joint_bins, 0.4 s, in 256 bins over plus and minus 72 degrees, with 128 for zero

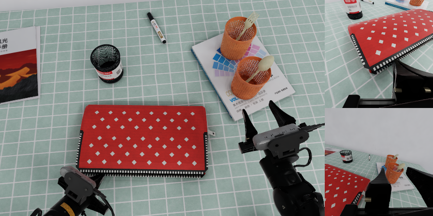R joints 12 50 -12 6 -26 -14, 274 -264 207, 98 13 -18, 16 -97 16, 55. L joints -47 71 -4 -15 -27 12, 193 135 32, 60 -46 -66, -61 -79 0, 0. Camera 66 -28 785, 38 -3 -92, -11 -99 -1

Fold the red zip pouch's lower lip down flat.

128 128 128 128 128 128 142 131 147 130 136 107 122 0
